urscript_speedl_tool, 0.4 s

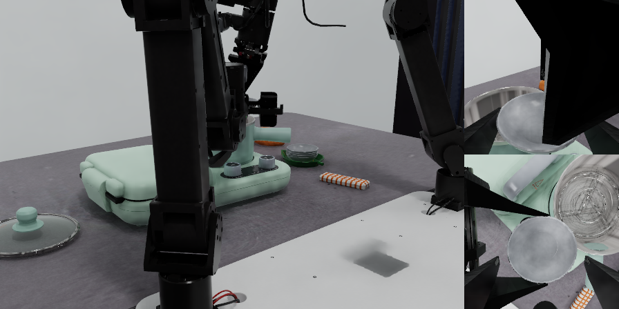R 20 138 945, -21 98 6, 11 -3 99, 87. L 10 168 942, 12 1 99, 99 0 -12, 78. Camera 361, 0 27 96, 100 0 0

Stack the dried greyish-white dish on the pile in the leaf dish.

speedl(in_tool([-0.003, -0.002, 0.024, 0.00, 0.01, 0.00]), a=5) # right
rq_move(0) # right
speedl(in_tool([0.000, 0.000, 0.000, 0.00, 0.00, 0.00]), a=5) # left
rq_move(66) # left
